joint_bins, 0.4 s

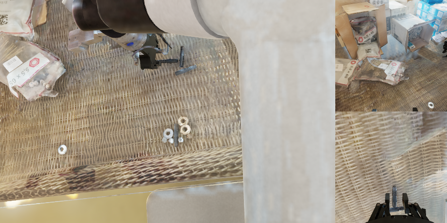R joints 106 4 -128 -76 79 54 23, 459 -15 40, 13 -2 -99, 98 -16 13, 24. L joints 78 36 -83 -125 -56 30 -51, 261 436 222, 75 -32 -58, -40 -92 0, 69. Camera 113 -215 711, 29 25 -92, -7 -96 -28

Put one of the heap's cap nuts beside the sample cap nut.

129 129 128 123 126 126 128 91 128 128 128 128 128 128 128 255
